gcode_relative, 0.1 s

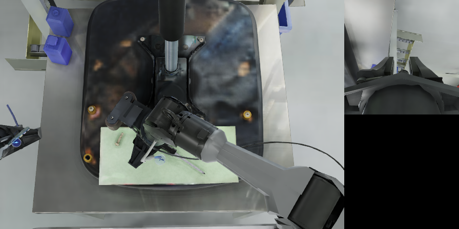R 241 47 82, 12 17 -98, -82 57 0, 25. L 244 337 130, 48 10 -87, -18 98 1, 22. Camera 27 3 919, 30 0 -95, -2 -100 0

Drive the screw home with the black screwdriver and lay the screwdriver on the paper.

T1 G91 G1 X4.5 Y6.2 Z11.6 A2.0 B-3.2 C0.7 S0.0
T2 G91 G1 X0.0 Y0.0 Z0.0 A0.0 B0.0 C0.0 S23.8
